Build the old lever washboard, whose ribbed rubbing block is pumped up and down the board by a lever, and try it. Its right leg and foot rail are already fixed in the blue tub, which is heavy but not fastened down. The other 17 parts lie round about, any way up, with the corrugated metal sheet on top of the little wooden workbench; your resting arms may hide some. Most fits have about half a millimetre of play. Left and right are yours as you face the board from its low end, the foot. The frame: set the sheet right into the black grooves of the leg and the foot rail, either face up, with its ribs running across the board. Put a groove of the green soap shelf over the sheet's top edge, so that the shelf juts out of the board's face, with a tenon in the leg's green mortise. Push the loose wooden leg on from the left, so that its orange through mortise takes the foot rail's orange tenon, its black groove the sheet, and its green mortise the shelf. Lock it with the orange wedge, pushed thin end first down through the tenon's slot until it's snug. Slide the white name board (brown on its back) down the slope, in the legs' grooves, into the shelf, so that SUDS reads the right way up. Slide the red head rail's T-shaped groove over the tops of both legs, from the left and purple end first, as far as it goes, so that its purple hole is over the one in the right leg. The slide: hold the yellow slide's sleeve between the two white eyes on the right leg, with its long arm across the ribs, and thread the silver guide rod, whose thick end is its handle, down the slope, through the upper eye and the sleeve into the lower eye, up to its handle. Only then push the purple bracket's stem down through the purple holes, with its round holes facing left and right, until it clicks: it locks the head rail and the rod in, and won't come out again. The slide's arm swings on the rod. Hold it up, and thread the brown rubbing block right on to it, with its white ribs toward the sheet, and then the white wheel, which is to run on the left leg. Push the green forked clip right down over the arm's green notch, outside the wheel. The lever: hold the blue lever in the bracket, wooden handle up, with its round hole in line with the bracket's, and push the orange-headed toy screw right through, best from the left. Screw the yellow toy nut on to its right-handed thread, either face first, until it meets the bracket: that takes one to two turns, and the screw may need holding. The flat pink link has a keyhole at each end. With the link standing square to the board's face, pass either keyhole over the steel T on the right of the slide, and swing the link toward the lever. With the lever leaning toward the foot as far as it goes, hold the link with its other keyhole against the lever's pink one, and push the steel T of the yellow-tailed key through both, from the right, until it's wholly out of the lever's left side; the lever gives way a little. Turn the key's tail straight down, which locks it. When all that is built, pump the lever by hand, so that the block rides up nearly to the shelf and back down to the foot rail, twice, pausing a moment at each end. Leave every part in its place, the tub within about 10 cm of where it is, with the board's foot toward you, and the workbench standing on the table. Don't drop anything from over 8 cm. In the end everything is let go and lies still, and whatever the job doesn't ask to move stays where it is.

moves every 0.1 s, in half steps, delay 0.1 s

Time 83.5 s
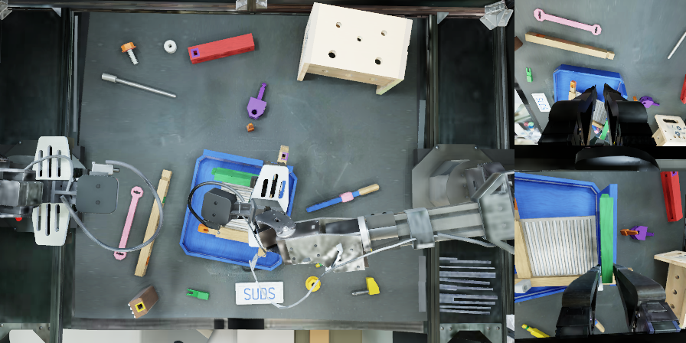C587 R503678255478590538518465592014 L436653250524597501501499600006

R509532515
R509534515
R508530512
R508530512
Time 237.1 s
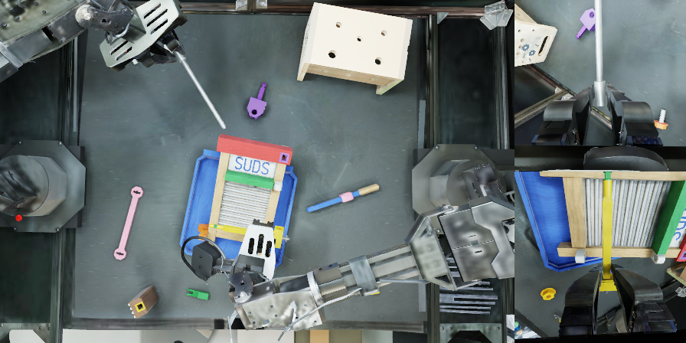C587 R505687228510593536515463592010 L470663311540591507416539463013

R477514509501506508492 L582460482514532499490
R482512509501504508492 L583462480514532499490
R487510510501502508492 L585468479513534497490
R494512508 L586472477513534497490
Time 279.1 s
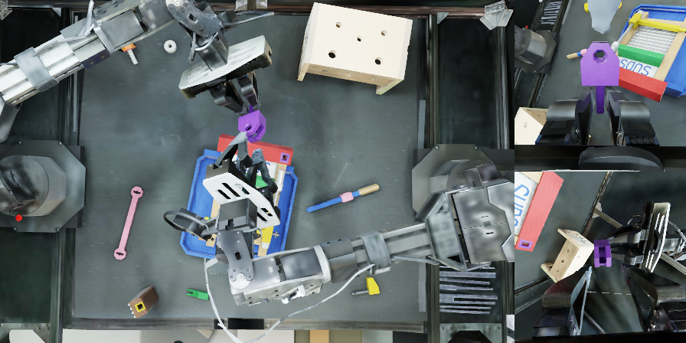C587 R499644271500556583452428550040 L501655282549571450413542475009

R504516521501502498500
R503516518
R505514517
R505516519
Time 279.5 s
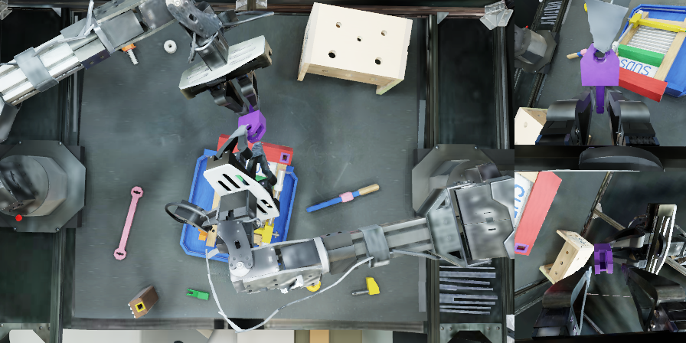C587 R499646273500556583452428550040 L501655282549571450413542475009

R506514521
R506514521
R506512515
R505508509
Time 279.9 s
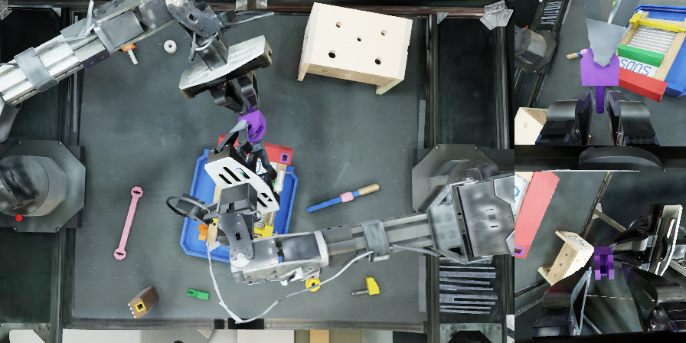C587 R499647276500556583452428550040 L501655282549571450413543475009

R505508507
R505508507
R505506507
R505506507
R505506504
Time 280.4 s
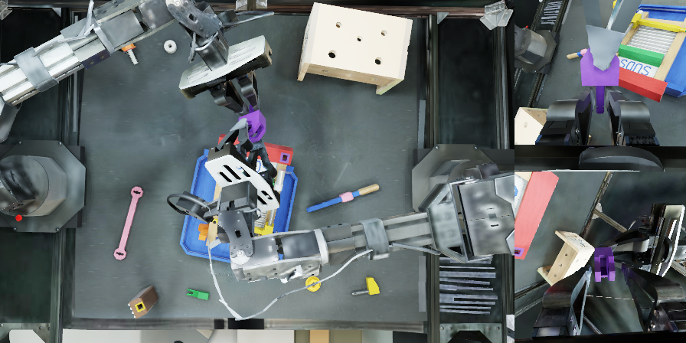C587 R499647276501556583452428550040 L501655282549571450413543475009

R503502503
hold
hold
hold
R500500500500502500461
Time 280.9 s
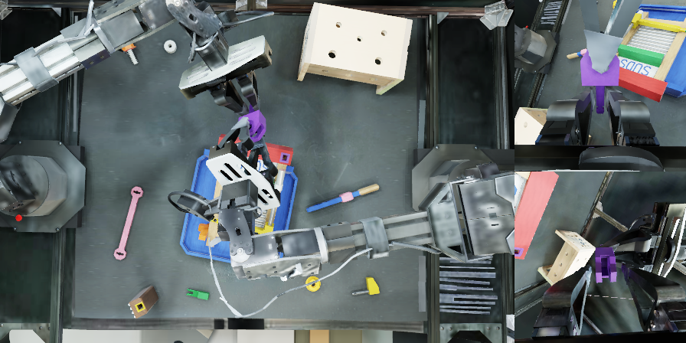C587 R500648277501556583452428550040 L501655282549571450413543475009

R500500500500500500460
R500500500500500500474
R497500500502500501477
R497500500502500501477
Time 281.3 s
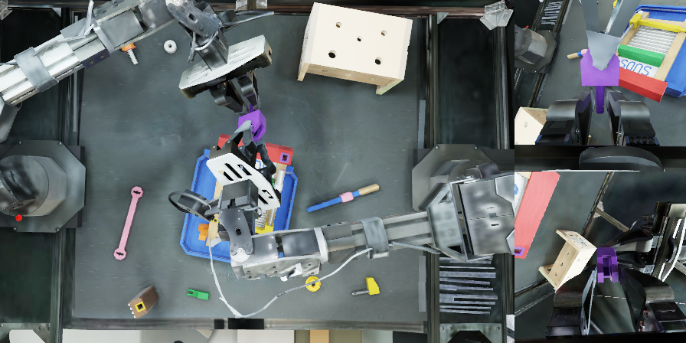C587 R500648277502556582452428550025 L501654282549571449413542475009

R499498502502500501477
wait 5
L500502503500500500514
L500502500500500500510
L500500500500500500507
R503504497
R503504497
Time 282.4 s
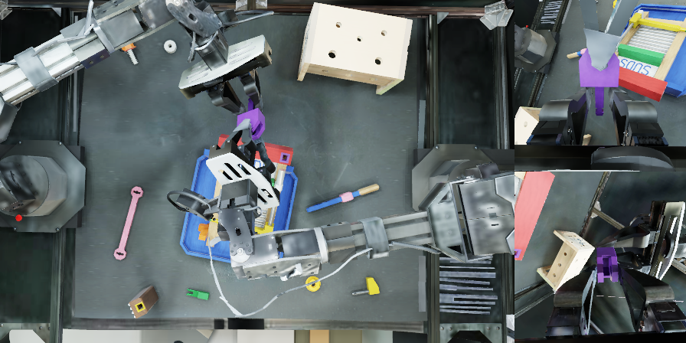C587 R499647277501555583453427549025 L501655282549571450413542475019

R503504497
R501504498
hold
hold
hold
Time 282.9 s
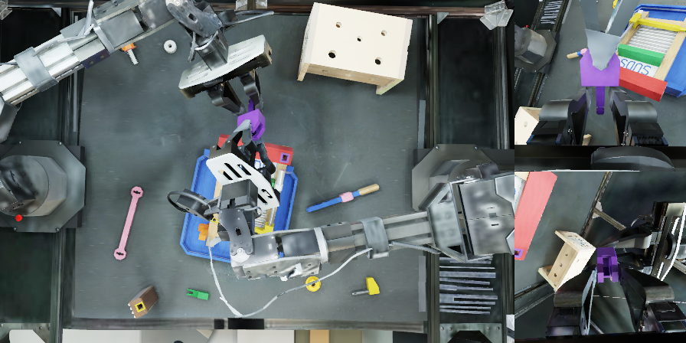C587 R499648277501556583453427550025 L501655282549571450413543475019

hold
L484478513
L468458526
L464450535
L456444529508506496500
L450444516515514494500
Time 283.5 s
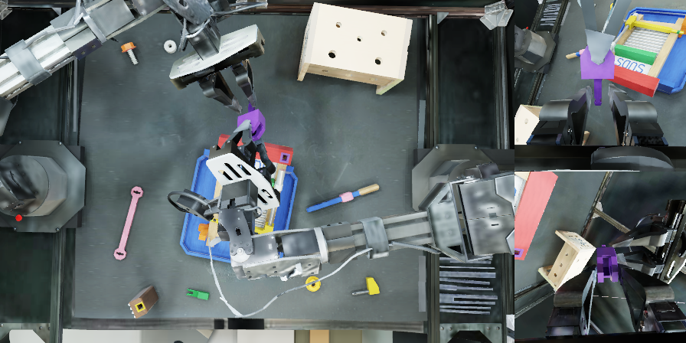C587 R500648277501556583453427550025 L496649286548571449412541475019

R508506491492490491490 L444454493523526493500
R514512483483482483490 L441466480528534492500
R517514476478476479490 L443476472529536493500
R520512472475474480490 L442488463528538494500
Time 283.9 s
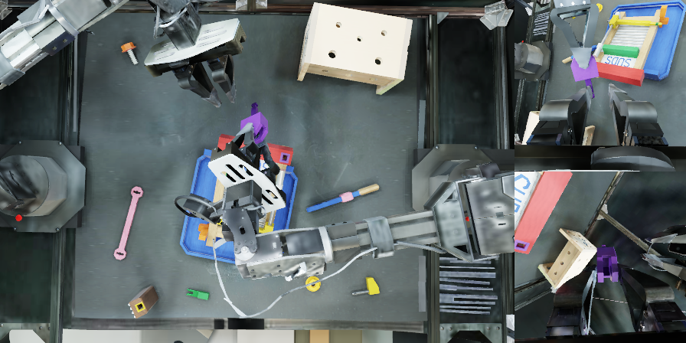C587 R502650275500562579442436551025 L487643284542576451412547498019

R520514470475472480490 L443494459529538496500
R520516470475472480490 L442496458529540496500
R520516470474474478490 L442498460529540496500
R520516470474474478490 L442500463529538496500
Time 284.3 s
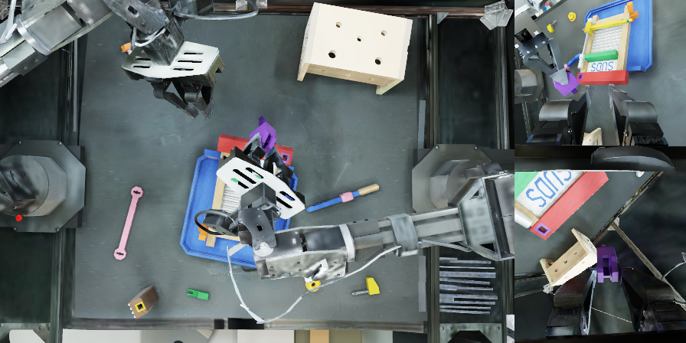C587 R505653271498573568426453548025 L478642278534583455417549527019

R520518470474474478490 L442504463529538496500
R523518472475474480490 L444506462528538494500
R522518474474474478490 L444510462528538494500
R522518474474474478490 L444512464529538496500
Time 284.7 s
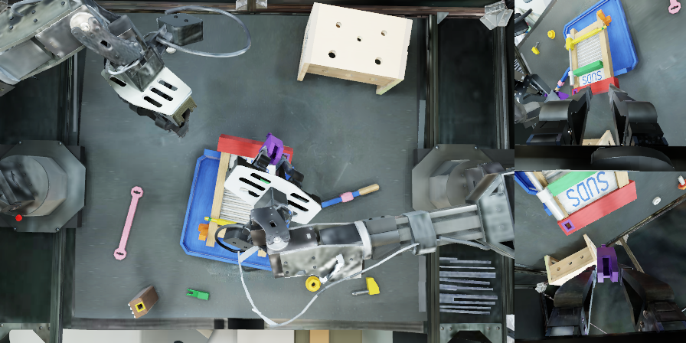C587 R509656266499582557413471540025 L469642271528588463428545553019

R522518474474476478490 L444514464529538496500
R523520472474476478490 L444516464529538496500
R522522474475476480490 L445518466529538496500
R522524476475478480490 L445520466529538496500
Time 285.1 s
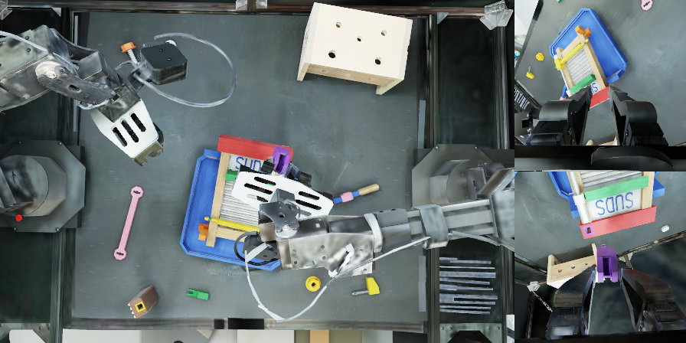C587 R513659262502590544405488529025 L459643265524593473445536575019

R517528485481484485490 L447522467529538496500
R514534493486488489490 L447526467529538496500
R505524497492492494490 L447528467529540496500
R503512497495496496490 L447530467531538497500
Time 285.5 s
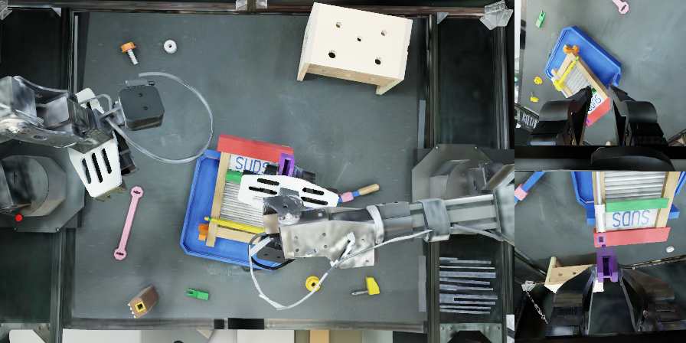C587 R515663261506593537402498522025 L450646258523596483466524591019

R501506496 L452532471527536499500
R501506496 L459528474524532499500
R501506496 L467528481521526499500
R501506496 L479522491513516500500
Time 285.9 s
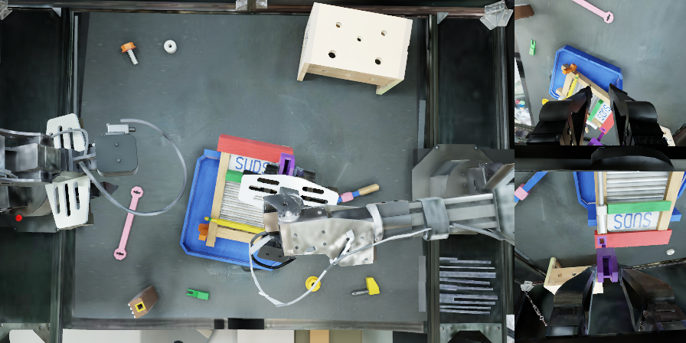C587 R515664261506593537402498521025 L442648253524597492485511598019

R500504497 L485520493512514502500
L484520497510512503500
L485522493510512503500
L488522493510512503500
